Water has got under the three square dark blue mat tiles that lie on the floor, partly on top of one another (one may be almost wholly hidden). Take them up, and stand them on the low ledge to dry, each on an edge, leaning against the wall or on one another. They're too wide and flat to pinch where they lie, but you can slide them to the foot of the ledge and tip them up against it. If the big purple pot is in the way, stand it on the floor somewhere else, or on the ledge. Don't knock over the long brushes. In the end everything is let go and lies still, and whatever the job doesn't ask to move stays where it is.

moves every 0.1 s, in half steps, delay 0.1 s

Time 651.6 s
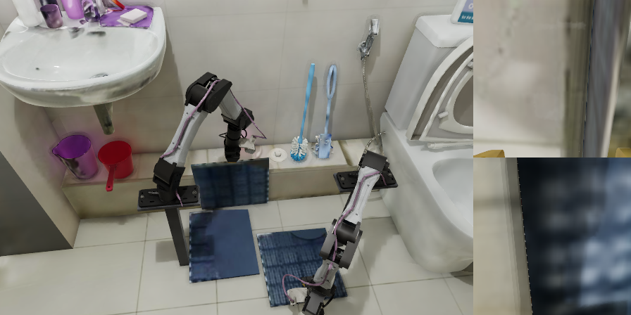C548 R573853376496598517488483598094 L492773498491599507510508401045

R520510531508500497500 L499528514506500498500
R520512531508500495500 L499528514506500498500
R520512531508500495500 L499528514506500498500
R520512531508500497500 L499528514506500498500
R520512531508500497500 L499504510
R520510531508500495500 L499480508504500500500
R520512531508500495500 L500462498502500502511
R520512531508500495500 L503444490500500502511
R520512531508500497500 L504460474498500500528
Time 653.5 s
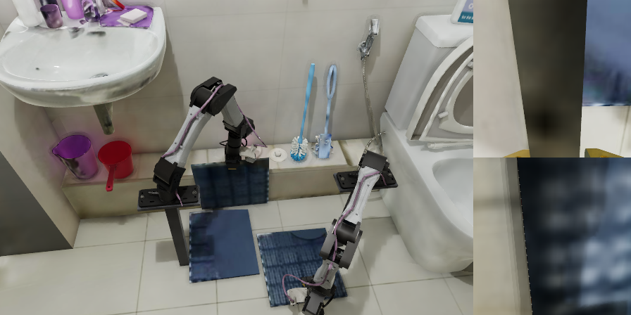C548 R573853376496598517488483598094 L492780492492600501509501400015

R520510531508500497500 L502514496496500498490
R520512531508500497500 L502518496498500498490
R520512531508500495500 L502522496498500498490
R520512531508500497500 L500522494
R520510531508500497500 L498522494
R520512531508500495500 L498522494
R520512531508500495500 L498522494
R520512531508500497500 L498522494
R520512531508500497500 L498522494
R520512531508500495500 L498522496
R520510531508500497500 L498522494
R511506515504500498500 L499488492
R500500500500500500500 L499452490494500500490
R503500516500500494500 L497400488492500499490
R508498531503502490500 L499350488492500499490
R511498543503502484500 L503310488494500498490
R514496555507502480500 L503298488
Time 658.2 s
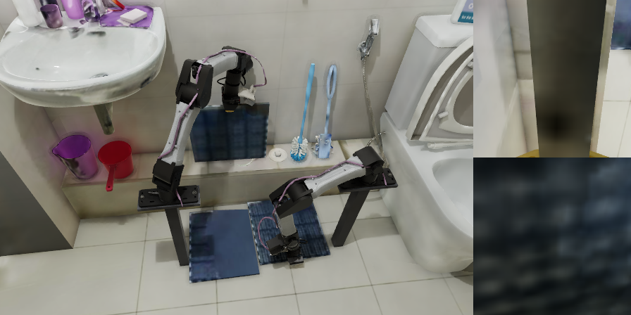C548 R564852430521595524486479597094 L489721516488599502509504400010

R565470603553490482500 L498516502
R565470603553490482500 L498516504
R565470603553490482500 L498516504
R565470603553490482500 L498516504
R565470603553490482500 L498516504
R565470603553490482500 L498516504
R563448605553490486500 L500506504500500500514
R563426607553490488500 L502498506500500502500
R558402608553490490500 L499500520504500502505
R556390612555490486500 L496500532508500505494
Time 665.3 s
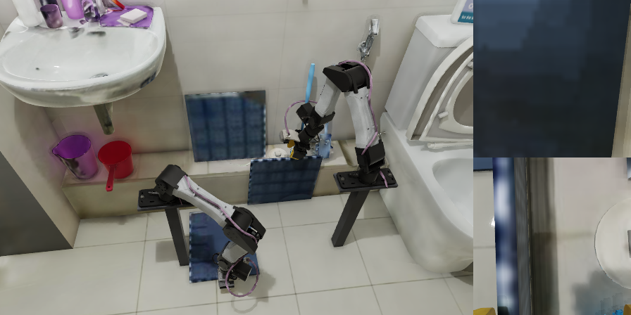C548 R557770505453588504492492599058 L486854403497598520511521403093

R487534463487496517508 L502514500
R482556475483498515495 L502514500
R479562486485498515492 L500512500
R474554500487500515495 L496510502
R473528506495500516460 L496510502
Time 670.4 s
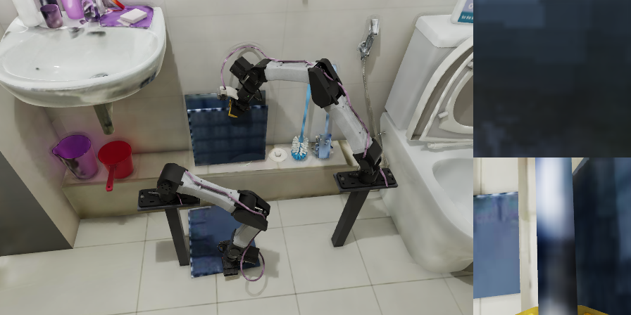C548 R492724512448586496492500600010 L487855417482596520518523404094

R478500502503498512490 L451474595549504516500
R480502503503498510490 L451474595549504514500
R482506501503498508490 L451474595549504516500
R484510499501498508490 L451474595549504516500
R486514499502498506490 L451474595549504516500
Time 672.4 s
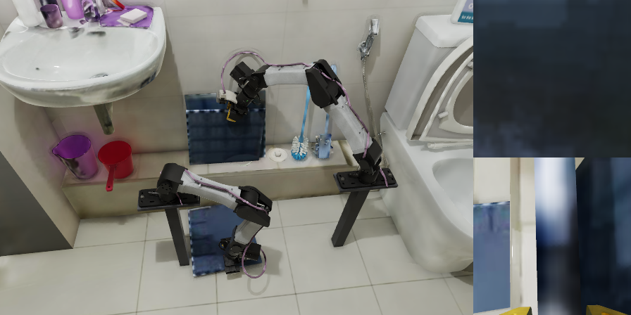C548 R490728513444583498491497600021 L489849418483596520519523405095

R491494547512498503500 L468376606547506515500
R492496552520498503512 L480356617545506511500
R498500554528500504512 L491346626542508505500
R501498546546500505534 L508346641534508498500
R497494538562500508528 L525352654529508492500
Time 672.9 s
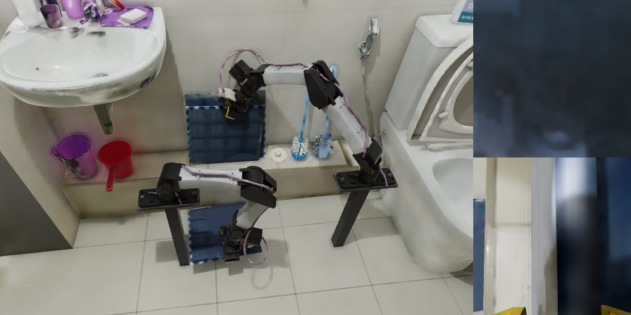C548 R488729520443582507491485598040 L488824423481597517517520403095

R502464524550500508515 L542366669523510486492
R501432514534500506500 L559376681520514479492
R514414499518500503500 L566384695520518477484
R531396488510500503500 L570390707522520477488
R569394463504502496500 L565392719530520476480
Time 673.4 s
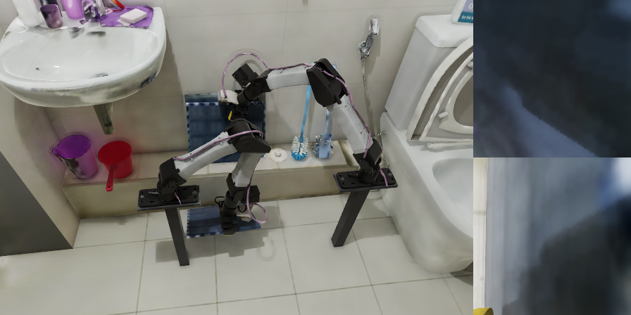C548 R492726521445580522491468594055 L486800437482598492516495401079

R600404445499504490500 L560394731536522474486
R627424429493506483500 L547398740540520477480
R640436426491506479500 L533404745540518479486
R646452422490512477506 L519416742541514483485
R652462423488518475506 L505428737543512487491
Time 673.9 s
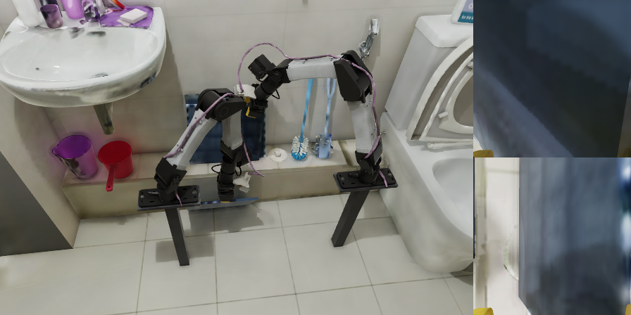C548 R511713509452586520490472596056 L484783456487597480513482402053

R660478421486530473515 L502446721551512490494
R664488421484540471512 L500460704555510494500
R668500420484546469517 L503474683558510496500
R668506420484550469511 L504484667556508496500
R652508425486548471514 L505490653552506496500
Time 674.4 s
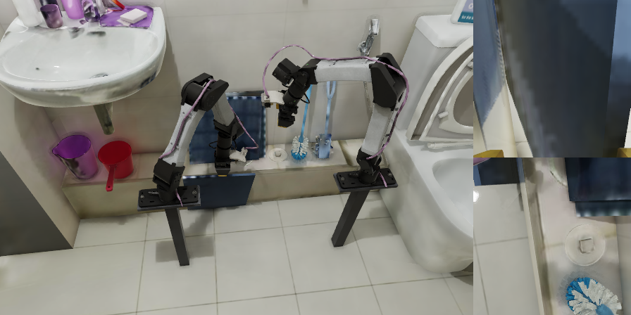C548 R542711492472594518503482598079 L482774480490599488510489401046

R637506432488544473509 L508496643548504495500
R602502451491534479508 L510500619542502495500
R579502463493526485500 L512506587534502494500
R548498479497518492500 L514512553523502494500
R529498488498512496500 L514514533515502493500
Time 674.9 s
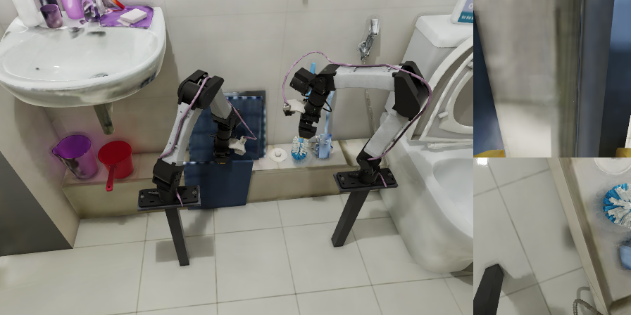C548 R562712481489598516521487597093 L480771496488599506509507401045

R516494495500508498500 L512514527511502493500
R512494497 L512514527511502493500
R510494497 L514514527511502493500
R510494499 L514514527511502493500
R510494499 L514514527511502493500
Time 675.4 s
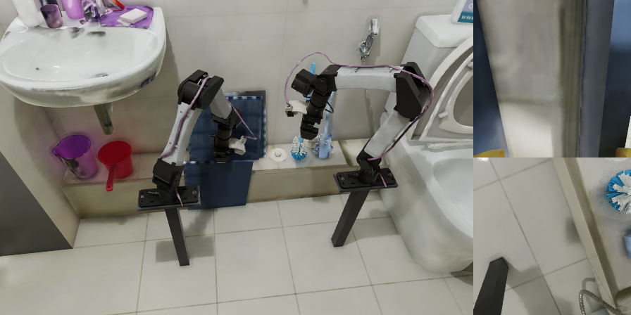C548 R564713481491598515524487596093 L480771496488599506509507401045

R508494497 L514514527511502493500
R508494499 L514514527511502493500
R508494499 L514514527511502493500
R510494499 L514514527511502493500
R508494499 L514514527511502493500
R508494497 L514514527511502493500
R508494497 L512514527511502493500
R508494499 L512514527511502493500
R510494499 L514514527511502493500
R510494499 L514514527511502493500
R508494497 L514514527511502493500
R508494497 L514514527511502493500
R508494499 L514514527511502493500
R510494499 L514514527511502493500
R510494499 L514514527511502493500
R508494497 L514514527511502493500
R508494497 L514514527511502493500
R508494499 L514514527511502493500
R510494499 L511490519510502495500
R510494499 L507466513508504499500
R508494497 L498456498506504498514
R508494497 L493444487504506498514
R508494499 L488460477502506494527
R510494499 L486482475503506492519
R510494499 L489518483499504490505
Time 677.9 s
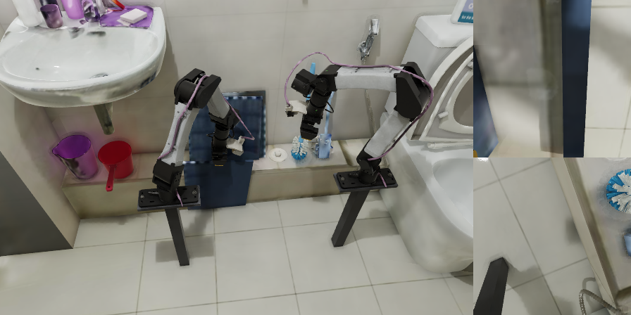C548 R564713481491598515524487596093 L477768490487599504507505400077

R508494497 L496542500497504488495
R508494497 L505550518497502486492
R508494499 L501560518495502488495
R510494499 L507540521499502488460
R508494499 L514520525505502488460
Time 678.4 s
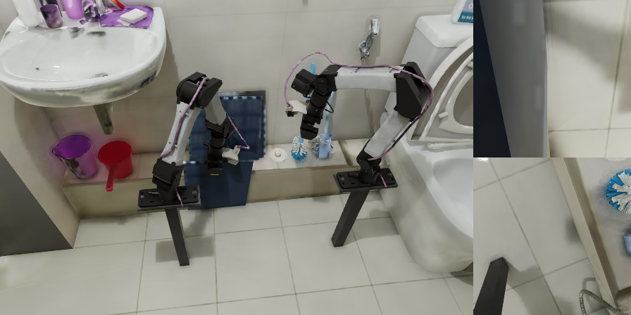C548 R564713481491598515524487596093 L473777486488599496507497400060

R508494497 L518506527509502489460
R508494497 L516504525507502490469
R508494499 L515506521507502490480
R510494499 L512510507501502492490
R508494499 L510512505501502492490
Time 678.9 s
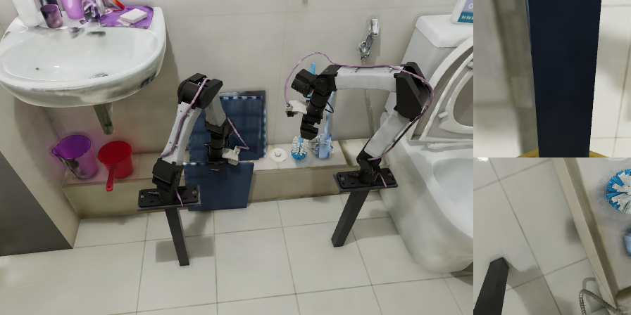C548 R564713481491598515524487596093 L474779488490599499507500400010

R508494497 L510516505501502492490
R508494497 L510516505501502492490
R508494499 L510516505501502492490
R510494499 L510516505501502492490
R510494499 L510516505501502492490
R508494499 L510516505501502492490
R508494497 L510516503501502492490
R508494497 L510516503500502494490
R508494497 L510516503500502494490
R510494499 L508516503500502494490
R510494499 L508516505501500492490
R508494499 L508516505501500492490
R506496498 L508516505501502492490
R506496498 L510516503500502494490
R506496498 L510516503500502494490
R506496498 L508516503500502494490
R506496498 L508516505501500492490
R506496498 L508516505501500492490
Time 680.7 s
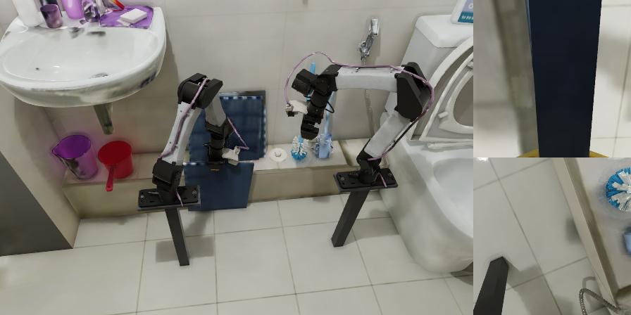C548 R564712480491598516524487596093 L474779488490599499507500400010

R504498500 L508516505501502492490
L510516503500502494490
L510516503500502494490
L508516503500502494490
L516480505498500494490
L522444504498498496490
L532392504496496498490
L543340509498496498490
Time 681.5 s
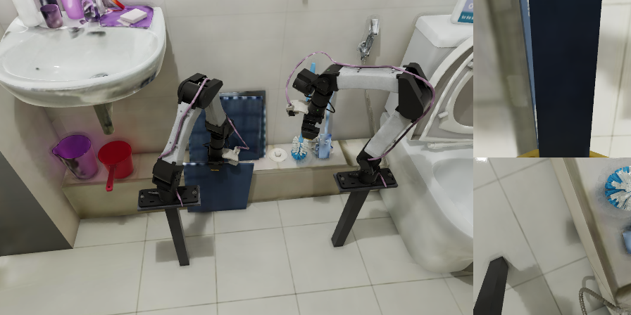C548 R565712480491598516525487596093 L474778486488599496507497400010

L555302520502496496490
L555292520506494496490
L544294503504494500490
L529298482500494504490
L522296475499496508490
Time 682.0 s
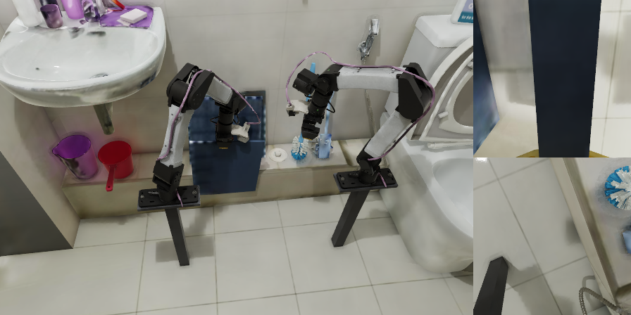C548 R565712480491598516525487596093 L485745490490599499508500400010

L520292479501496508490
L516292505506496506490
L508298529508496507490
L490348561506496506490
L474408584499498508490
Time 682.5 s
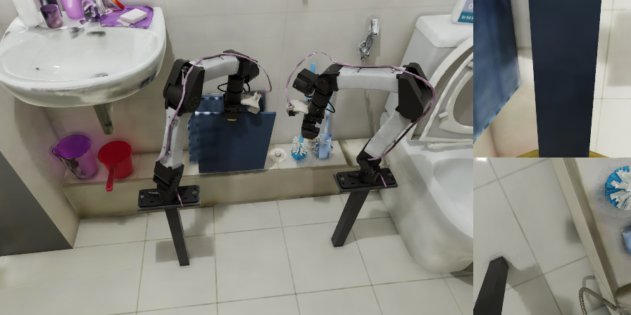C548 R565712480491598516525487596093 L493708494490599504509505400010

L463482572491498511490
L458516555491500513490
L470526524495504508490
L487520511502506502490
L497516510506506496490
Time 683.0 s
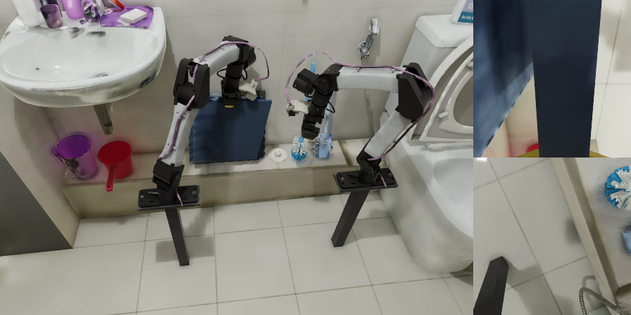C548 R565712480491598516525487596093 L489708505484599498512500401010

L501514512508504495490
L503502516513504493490
L505494518513504493490
L505490518513502493490
L505486518513502493490
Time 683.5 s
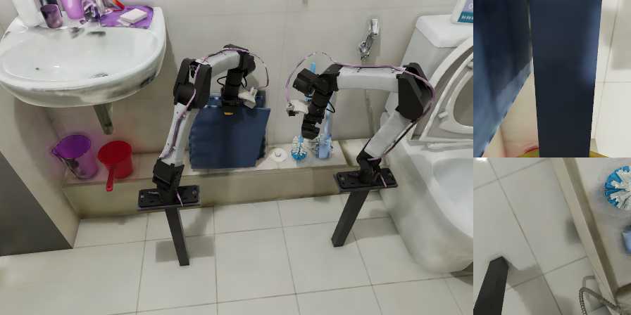C548 R565712480491598516525487596093 L488715505483598496511498401010

L503490514513502493490
L501492512512502495490
L503492512510502495490
L503488516513502493491
L503494516513502493491
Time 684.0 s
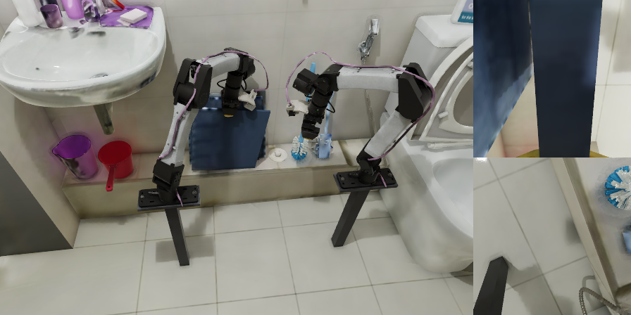C548 R565712480491598516525487596093 L488718505483598496511498401010

L503500516513502493490
L505512518510502495490
L507524521510502495490
L507522521510502495490
L507522521508502495490
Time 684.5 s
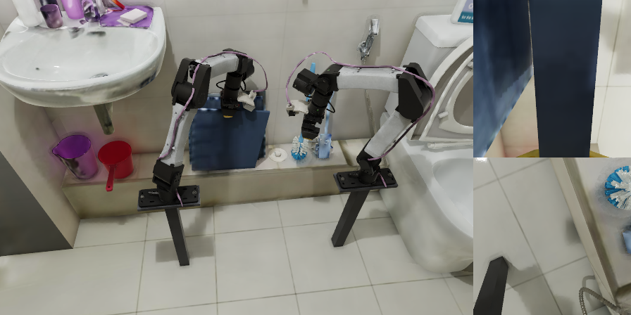C548 R565712480491598516525487596093 L488718504483599497511499401010

L506522523508502497490
L508520523508502497490
L508520523508502497490
L508520523508500497490
L508520523508500497490
L508520523508500497490
L504514524510500499514
L500506526512500499505
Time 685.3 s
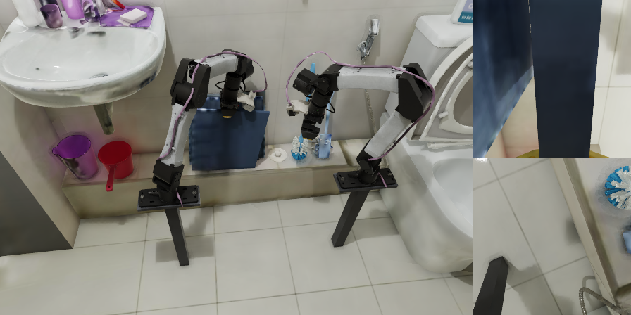C548 R565712480491598516525487596093 L487719504484599498510499401011

L499506542518500499506
L498498552520500499500
L497498564532502500516
L497498574540502501515
L494494584550502502528
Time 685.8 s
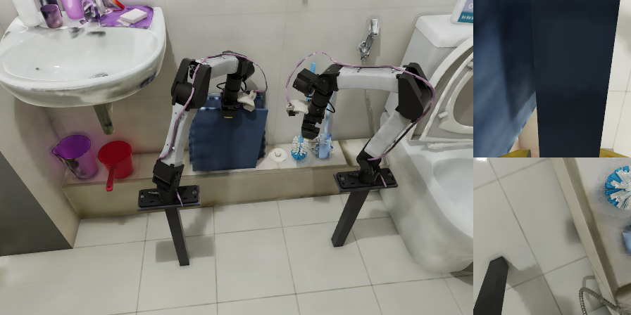C548 R565712480491598516525487596093 L488721509483598506510508401027

L494484590558502502520
L494450578552502500515
L492426558542500501505
L500398532532500496500
L503384510525500494500
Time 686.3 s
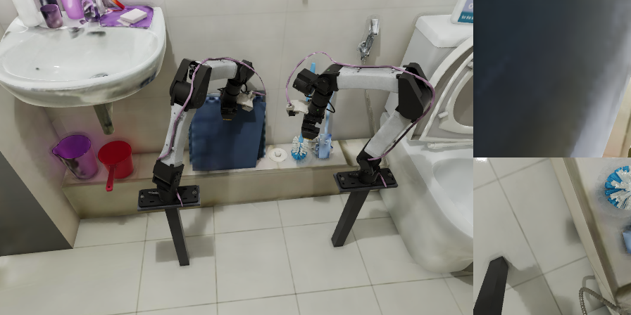C548 R565712480491598516525487596093 L486722517478594526508528404055

L518390467517500493500
L531406428509500493500
L535444380500500494505
L525476351492498495505
L503508344488496495514
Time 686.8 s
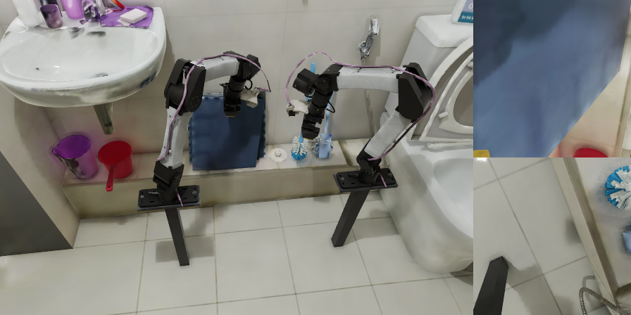C548 R565712480491598516525487596093 L490712505480594528506529405059

L492522353489492491512
L488534359491492487517
L494538365493490483511
L503534380495492482514
L507532394497492482509
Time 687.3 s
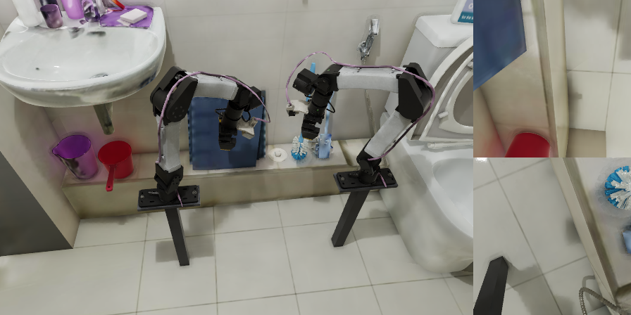C548 R565712480491598516525487596093 L485721471475596514504516401084

L513520427499490480508
L516512451501490482500
L519498481503492482500
L520492497505494484500
L518488503507496486500
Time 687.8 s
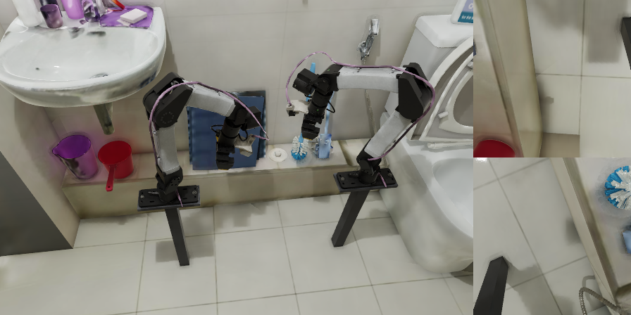C548 R565712480491598516525487596093 L484727457477597510507512401093

L518488505507498486500
L516486505507498488500
L514486505505498488500
L514486505505500488500
L514486505505500488500
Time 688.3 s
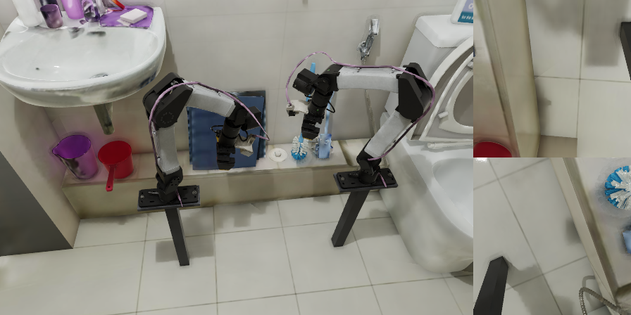C548 R565712480491598516525487596093 L484727457478597510509512401093

L514486505505500488500
L514486507505500488500
L514486507505500488500
L514486507507500488500
L514486507507500488500
L514486507505500488500
L514486505505500488500
L512486505505500488500
L512486507505500490500
L512486507505500490500
L514486507505500490500
L512486507505500490500
L514486507505500490500
L514486507505500490500
L514486507505500490500
L512486505505500490500
L514486507505500490500
L512486507505500490500
L512488505505500490500
L512488505505500490500
L512488505505500490500
L512490505505500492500
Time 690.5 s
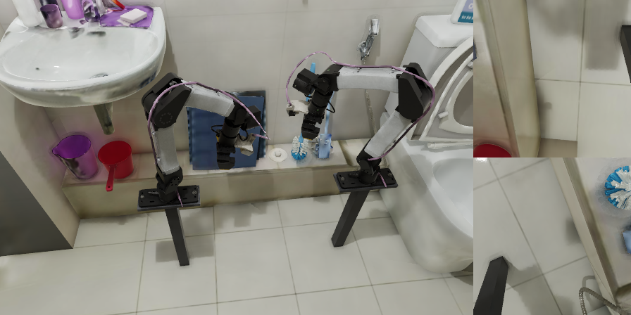C548 R565712480491598516525487596093 L485727457479597511509513401093

L510490505505500492500
L510490505505500492500
L510490505505500492500
L510490505505500492500
L512490505503500492500
L510492503503500492500
L508496503
L506496502
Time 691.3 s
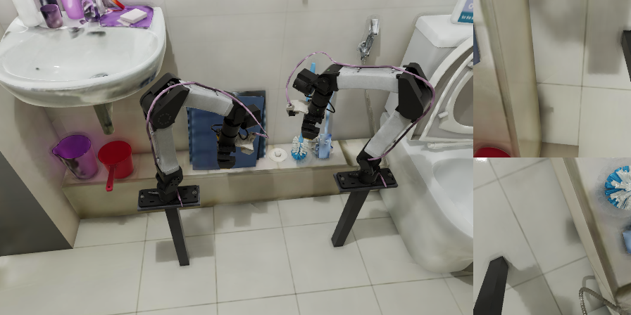C548 R565712480491598516525487596093 L485726457482598512509514401093

L504498502
L504498502
L504498502
L504498502
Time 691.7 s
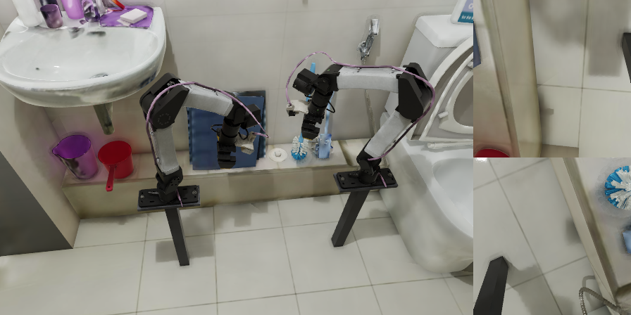C548 R565712480491598516525487596093 L486726458482598512509514401093

done
